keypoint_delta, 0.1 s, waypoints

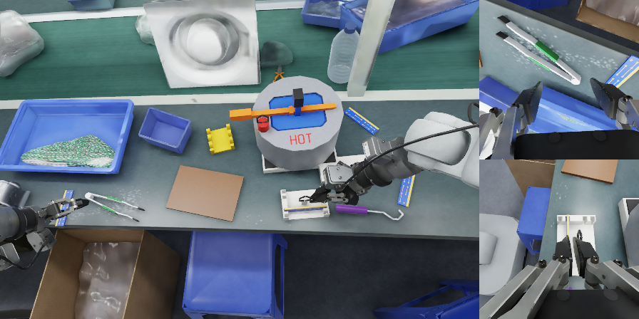R 80 765 269, -63 78 -3, -6 -1 100, 9. L -518 768 276, 16 86 48, -92 31 -25, 61. Camera 850, -11 89 45, 99 12 0

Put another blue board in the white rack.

R499500500501500500501500500 L466503512495497499492510489
